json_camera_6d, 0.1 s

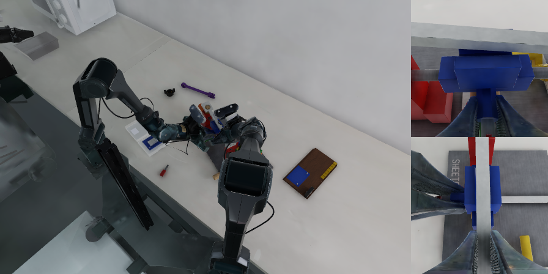R 71 -13 970, -28 2 96, 88 -39 26, 12. L 15 -13 1032, 73 2 69, 48 70 -53, 16. Camera 907, 0 -58 -81
{"right": {"position": [0.071, -0.013, 0.970], "rotation": [-0.382, -0.920, -0.087, 0.882, -0.391, 0.263], "gripper": 0.012}, "left": {"position": [0.015, -0.013, 1.032], "rotation": [0.489, -0.717, -0.496, 0.481, 0.696, -0.532], "gripper": 0.016}}

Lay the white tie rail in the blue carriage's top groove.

{"right": {"position": [0.070, -0.013, 0.973], "rotation": [-0.383, -0.920, -0.084, 0.882, -0.391, 0.264], "gripper": 0.000}, "left": {"position": [0.014, -0.013, 1.032], "rotation": [0.490, -0.717, -0.495, 0.480, 0.696, -0.534], "gripper": 0.000}}
